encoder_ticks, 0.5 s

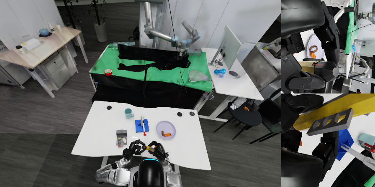R joints 16 -13 17 -32 -22 23 9, 222 -21 144, 4 91 -41, 99 3 16, 27, tips -9 67 131, -8 103 129, -48 45 62. L joints -4 51 -57 -25 -39 -24 35, 204 22 225, 1 -99 13, -98 -4 -19, 27, tips 5 -71 131, 6 -103 130, -40 -46 63. Camera -86 56 1163, 66 2 -75, 5 -100 2
2227,1898,2245,1685,1794,2315,2149,27,-9,67,131,-8,103,129,-48,45,62,1999,2631,1399,1768,1603,1778,2443,27,5,-71,131,6,-103,130,-40,-46,63

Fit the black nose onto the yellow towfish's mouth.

2205,1886,2239,1682,1803,2342,2185,0,-9,67,131,-8,104,129,-48,45,62,1982,2631,1398,1798,1597,1764,2399,0,5,-71,131,6,-103,130,-40,-46,63
